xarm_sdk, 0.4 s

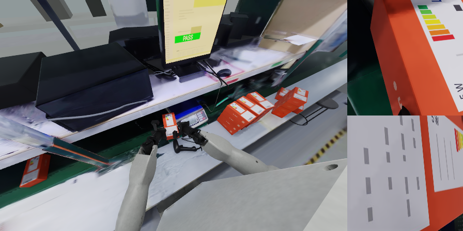R 489 -184 168, 86 18 -48, 50 -17 85, 30. L 518 -83 162, 58 -67 -47, -58 -74 34, 0. Base. Head -29 54. Camera 181 23 791, 52 -29 -81, -49 -87 0
right.set_servo_cartesian([488.9, -183.8, 168.1, 119.3, -13.8, 94.3])
right.set_gripper_position(282)
left.set_servo_cartesian([518.2, -82.5, 162.5, 144.7, -54.5, -8.0])
left.set_gripper_position(0)
base.move(0.0, 0.0, 0.0)
head.move(-28.8, 54.1)

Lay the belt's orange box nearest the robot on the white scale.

right.set_servo_cartesian([520.1, -224.3, 166.2, 119.7, -14.0, 92.8])
right.set_gripper_position(280)
left.set_servo_cartesian([553.0, -123.9, 159.4, 144.0, -54.2, -9.1])
base.move(-0.1, -0.1, 0.0)
